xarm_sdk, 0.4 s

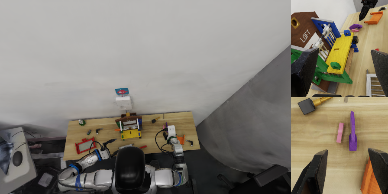R 278 -226 76, 62 10 -78, 10 -99 -4, 49. L 175 112 206, 51 -84 -21, -81 -38 -45, 63. Camera 30 -40 1205, 43 -2 -90, -1 -100 2
right.set_servo_cartesian([277.5, -226.0, 76.2, -176.8, -39.0, 3.7])
right.set_gripper_position(508)
left.set_servo_cartesian([174.5, 112.0, 205.7, -115.0, -60.2, -126.8])
left.set_gripper_position(663)

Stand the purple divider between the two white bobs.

right.set_servo_cartesian([283.5, -236.5, 81.4, -180.0, -40.2, 5.1])
right.set_gripper_position(519)
left.set_servo_cartesian([174.5, 112.0, 205.7, -115.0, -60.3, -126.7])
left.set_gripper_position(671)
